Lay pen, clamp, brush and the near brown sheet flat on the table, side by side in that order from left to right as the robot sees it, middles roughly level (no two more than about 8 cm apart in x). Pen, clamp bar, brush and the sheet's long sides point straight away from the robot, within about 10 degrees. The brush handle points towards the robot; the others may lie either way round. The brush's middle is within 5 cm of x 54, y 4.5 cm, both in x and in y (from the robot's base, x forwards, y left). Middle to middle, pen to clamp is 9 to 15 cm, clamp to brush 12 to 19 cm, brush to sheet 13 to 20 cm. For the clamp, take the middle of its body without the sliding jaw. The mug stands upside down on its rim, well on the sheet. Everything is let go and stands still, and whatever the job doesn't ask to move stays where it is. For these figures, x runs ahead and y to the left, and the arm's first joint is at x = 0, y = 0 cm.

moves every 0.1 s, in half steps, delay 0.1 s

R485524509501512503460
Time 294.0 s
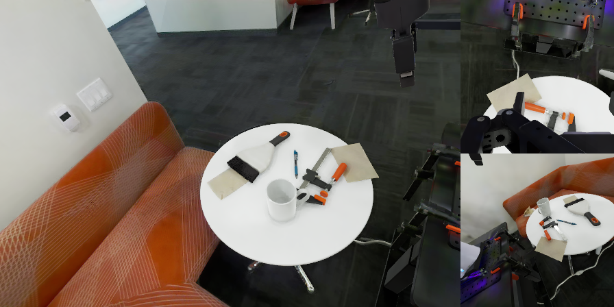C546 R576581359530594483456498410088e649478308

R469548518504522505460
R464554522503526507460
R459570526503532507460
R455576528505536508463
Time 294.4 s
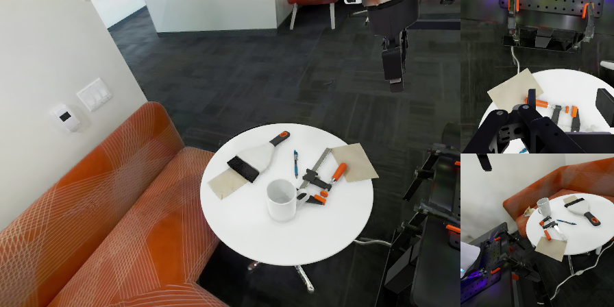C546 R572587361527595482449498414057e646478310

R455574528505538508473
R453578529506540509483
R452580531507540507492
R454574530507538507500
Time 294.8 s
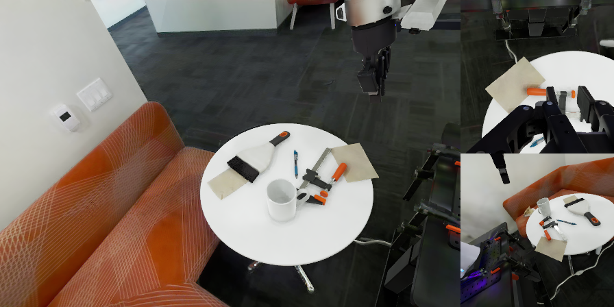C546 R565598366520596482435499424029e638479315

R454576530506540506500
R451578532507542507500
R453574532507540507500
R452576533508540505500
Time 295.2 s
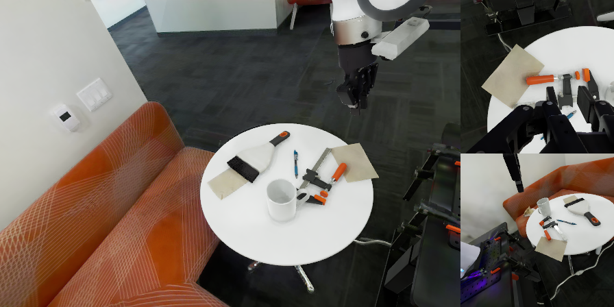C546 R558609370513598482422499437029e630480320

R451578535508540505500
R452572533507538504500
R447574535507538504500
R443576537507540504500
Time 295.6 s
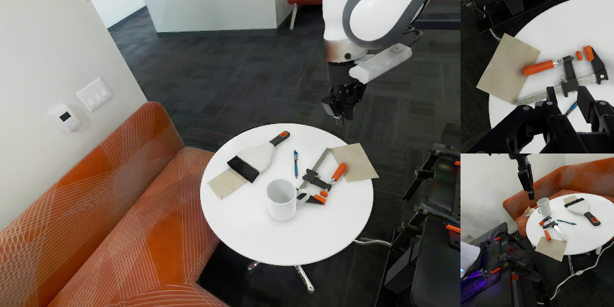C546 R553620374508598485412500452029e622483325

R444572535507538504500
R442576534508540503500
R438578534509540504500
R438574529511538502500
